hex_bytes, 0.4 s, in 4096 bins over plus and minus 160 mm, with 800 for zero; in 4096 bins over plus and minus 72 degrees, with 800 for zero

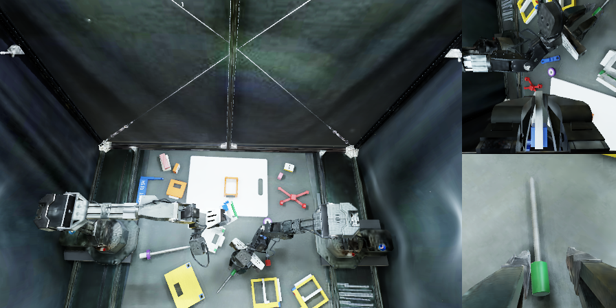R 38 1215 56, -57 55 -61, -73 0 68, 23. L 10 986 205, 70 71 0, -71 70 0, 9. Camera 1254, 2 91 42, 100 -3 0

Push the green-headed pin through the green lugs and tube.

7F57C49298207FA7E0A16800800800800800800FFF
